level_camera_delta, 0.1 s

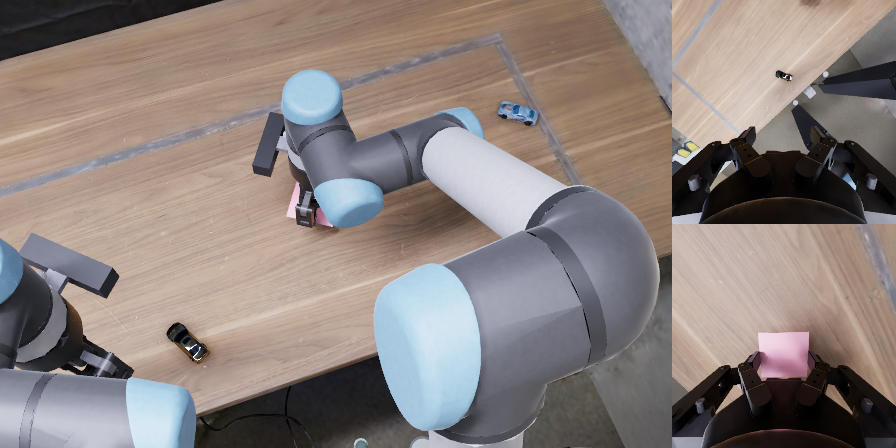R -31 1077 532, 0 100 0, 24 0 97, 72. L -281 820 203, 1 100 0, 92 -1 -40, 85. Camera 1135, 0 91 41, 100 0 0

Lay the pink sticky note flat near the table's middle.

R432503526500460500490 L500500500
